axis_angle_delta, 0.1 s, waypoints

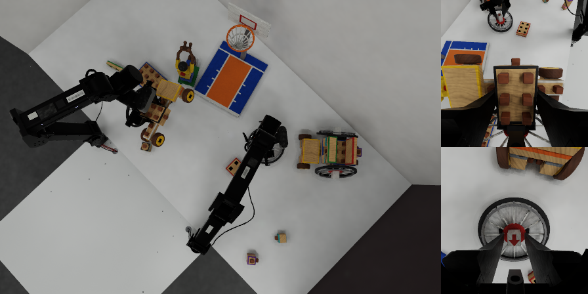R 472 -213 44, 20 -17 -97, -64 -77 0, 41. L 244 151 193, 20 -57 -80, -94 -34 0, 63. Camera 244 -179 1233, 8 7 -99, 71 -70 0

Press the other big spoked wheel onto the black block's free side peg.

right position: 0.0 0.1 -0.1; gripper: 0.0
left position: 0.0 0.0 0.0; rotation: -0.23 -0.33 0.92 0.4; gripper: 2.2
